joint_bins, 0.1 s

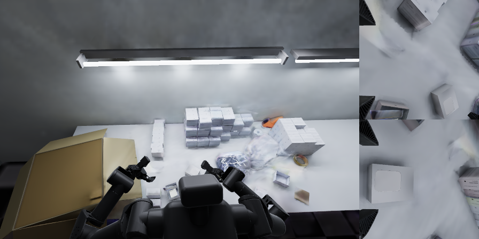R joints -1 -41 27 -133 -21 62 20, 365 -80 75, 35 53 -77, 83 -55 0, 101. L joints 18 57 8 -135 21 58 -43, 360 260 138, 34 -47 -82, -81 -59 0, 108. Camera -90 72 1263, 64 -2 -77, -3 -100 0

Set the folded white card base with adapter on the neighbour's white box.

128 128 128 128 128 128 128 239 128 128 128 128 128 128 128 255
